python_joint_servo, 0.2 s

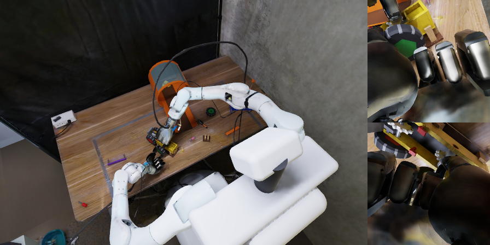R joints 21 -14 -92 -66 -63 58 -3, 462 104 82, -1 -14 -99, 23 -96 13, 0, tips 41 -153 235, 40 -158 235, 32 -137 143, 51 -142 133, 63 -143 118. L joints 59 61 18 -102 -125 52 27, 436 159 71, 42 -91 0, -31 -14 -94, 69, tips -50 128 237, -52 211 237, -17 148 143, 1 156 132, 19 160 122. Camera -127 333 1249, 48 -28 -83, -50 -86 0
right.servo_j([0.360, -0.239, -1.604, -1.151, -1.107, 1.007, -0.058])
right.gripper.move(0.000)
right.move_thumb(0.041, -0.153, 0.235)
right.move_index(0.040, -0.158, 0.235)
right.move_middle(0.032, -0.137, 0.143)
right.move_ring(0.051, -0.142, 0.133)
right.move_little(0.063, -0.143, 0.118)
left.servo_j([1.023, 1.057, 0.307, -1.772, -2.174, 0.908, 0.476])
left.gripper.move(0.069)
left.move_thumb(-0.050, 0.128, 0.237)
left.move_index(-0.052, 0.211, 0.237)
left.move_middle(-0.017, 0.148, 0.143)
left.move_ring(0.001, 0.156, 0.132)
left.move_little(0.019, 0.160, 0.122)

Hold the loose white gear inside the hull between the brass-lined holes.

right.move_thumb(0.040, -0.152, 0.235)
right.move_index(0.040, -0.159, 0.235)
left.servo_j([1.017, 1.049, 0.314, -1.775, -2.176, 0.904, 0.485])
left.gripper.move(0.027)
left.move_thumb(-0.050, 0.127, 0.237)
left.move_index(-0.052, 0.210, 0.237)
